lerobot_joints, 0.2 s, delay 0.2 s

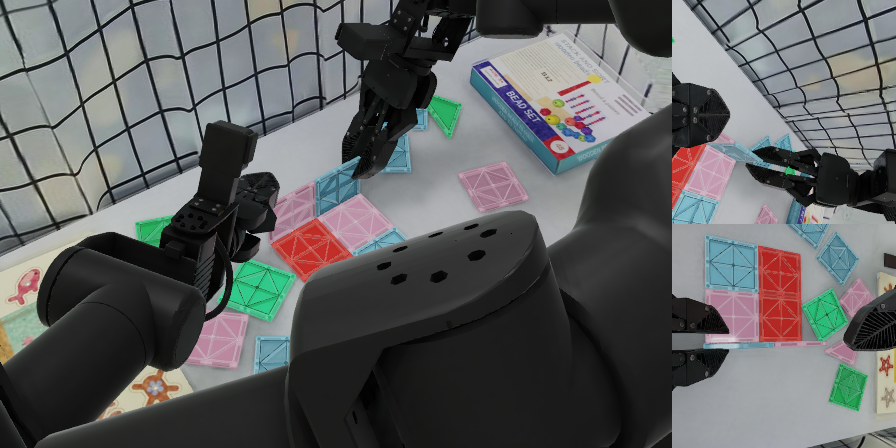R joints -60 -33 74 -74 -15 24 59, 516 -71 66, -3 50 -87, 100 5 -1, 16. L joints -57 56 -92 -102 56 2 2, 504 71 124, 57 -68 -46, -79 -60 -9, 0. Camera -108 381 872, 53 -36 -77, -56 -83 0
{"right_j1.pos": -59.6, "right_j2.pos": -33.3, "right_j3.pos": 73.9, "right_j4.pos": -73.6, "right_j5.pos": -15.1, "right_j6.pos": 23.7, "right_j7.pos": 59.3, "right_grip.pos": 15, "left_j1.pos": -57.3, "left_j2.pos": 55.8, "left_j3.pos": -92.1, "left_j4.pos": -101.5, "left_j5.pos": 55.7, "left_j6.pos": 1.9, "left_j7.pos": 2.4, "left_grip.pos": 0}

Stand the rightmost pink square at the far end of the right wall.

{"right_j1.pos": -56.1, "right_j2.pos": -41.5, "right_j3.pos": 68.4, "right_j4.pos": -87.4, "right_j5.pos": -21.9, "right_j6.pos": 34.9, "right_j7.pos": 50.6, "right_grip.pos": 24, "left_j1.pos": -56.9, "left_j2.pos": 59.6, "left_j3.pos": -96.3, "left_j4.pos": -111.6, "left_j5.pos": 39.4, "left_j6.pos": 4.5, "left_j7.pos": 16.2, "left_grip.pos": 28}
